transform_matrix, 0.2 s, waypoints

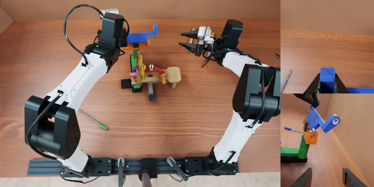R 501 -151 171, 29 95 -8, 92 -25 31, 38. L 516 131 203, 81 6 -58, 7 -100 -1, 14. Camera 62 30 787, 31 0 -95, -1 -100 0
right matrix: -0.271 0.919 0.287 0.501 0.163 -0.250 0.955 -0.151 0.949 0.305 -0.082 0.171; gripper: 0.038
left matrix: 0.579 0.073 0.812 0.516 0.036 -0.997 0.064 0.131 0.815 -0.008 -0.580 0.203; gripper: 0.014

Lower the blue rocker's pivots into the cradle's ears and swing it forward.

right matrix: -0.265 0.922 0.280 0.501 0.159 -0.245 0.956 -0.151 0.951 0.298 -0.082 0.172
left matrix: 0.577 0.075 0.813 0.516 0.042 -0.997 0.062 0.130 0.815 -0.001 -0.579 0.199; gripper: 0.000
